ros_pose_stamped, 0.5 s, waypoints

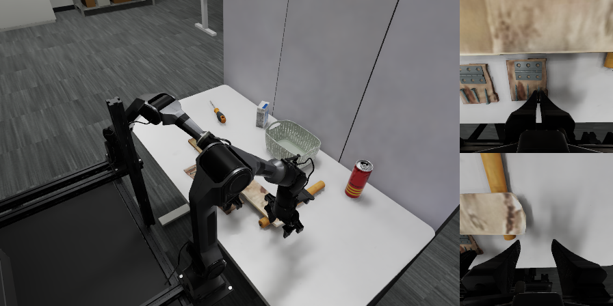R 259 -306 72, -1 1 -100, -1 -100 -1, 56. L 194 -118 22, -1 0 -100, -1 -100 0, 4. Camera -171 -643 840, 43 61 -67, 82 -58 1
right_pose: {position: {x: 0.2589, y: -0.3065, z: 0.0723}, orientation: {x: -1.000, y: 0.006, z: 0.004, w: 0.003}}
right_gripper: {position: 0.0560}
left_pose: {position: {x: 0.1938, y: -0.1180, z: 0.0223}, orientation: {x: 1.000, y: -0.003, z: -0.004, w: 0.002}}
left_gripper: {position: 0.0042}

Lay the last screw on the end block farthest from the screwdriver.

right_pose: {position: {x: 0.2592, y: -0.3066, z: 0.0725}, orientation: {x: -1.000, y: 0.006, z: 0.004, w: 0.003}}
right_gripper: {position: 0.0556}
left_pose: {position: {x: 0.1959, y: -0.1168, z: 0.0162}, orientation: {x: 1.000, y: -0.003, z: -0.004, w: 0.002}}
left_gripper: {position: 0.0192}
